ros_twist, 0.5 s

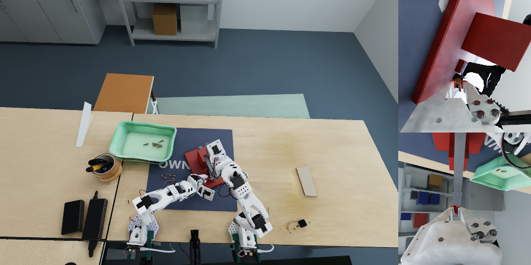R 203 -51 200, 73 43 -53, -52 85 -2, 0. L 183 -46 49, 52 -70 -50, 53 -19 82, 8. Camera -103 -3 871, 52 -1 -85, 2 -100 2

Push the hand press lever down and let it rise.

right_twist: {linear: {x: 0.000, y: 0.000, z: 0.000}, angular: {x: 0.00, y: 0.00, z: 0.00}}
right_gripper: {position: 0.000}
left_twist: {linear: {x: 0.003, y: -0.004, z: 0.001}, angular: {x: -0.05, y: -0.05, z: -0.01}}
left_gripper: {position: 0.000}
